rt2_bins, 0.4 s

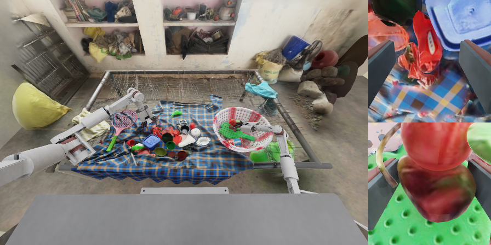R 695 -380 50, 59 41 -70, 57 -82 0, 57. L 644 227 102, -2 -16 -99, -52 84 -12, 56. Base. Camera 117 2 839, 61 0 -79, 0 -100 0

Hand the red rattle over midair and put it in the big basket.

0 128 127 111 128 128 128 204 128 127 128 128 128 128 74 128 128 128
